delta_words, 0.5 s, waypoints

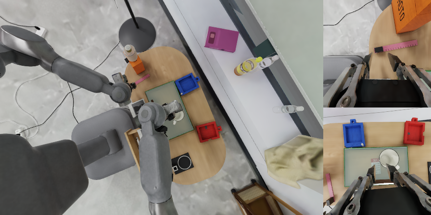R 66 681 26, 33 94 10, 44 -6 -89, 34. L -219 779 201, -12 93 36, 94 -1 35, 46. Camera 841, 0 100 6, 100 0 0

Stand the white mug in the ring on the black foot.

R right 22 down 61 away 8 tipaway 0 close 1 L right 0 tipaway 0 open 1
